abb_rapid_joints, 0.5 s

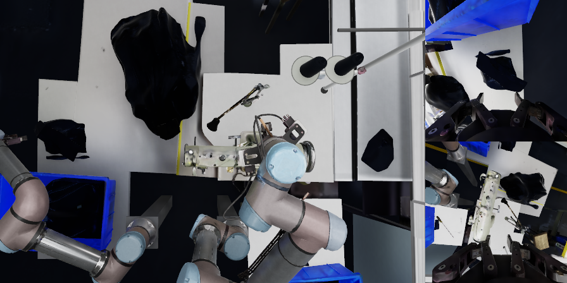R joints 66 -98 64 -67 -91 55, 435 -279 660, 17 -10 -98, 97 21 14, 44. L joints 142 -27 46 -95 -119 60, 484 854 82, 26 -47 -84, 13 88 -45, 79. Camera 406 -92 1485, 4 -2 -100, 0 -100 2
T_ROB_R: MoveAbsJ [66.5,-97.5,64.3,-67.5,-90.6,55.2], vmax, fine, tool0;
T_ROB_R: g_MoveTo 44.2;
T_ROB_L: MoveAbsJ [142.1,-26.8,45.9,-94.8,-119.1,60.3], vmax, fine, tool0;
T_ROB_L: g_MoveTo 79.4;

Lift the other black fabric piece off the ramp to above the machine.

T_ROB_R: MoveAbsJ [46.1,-97.9,76.7,-85.2,-91.5,39.3], vmax, fine, tool0;
T_ROB_R: g_MoveTo 44.4;
T_ROB_L: g_MoveTo 80.1;
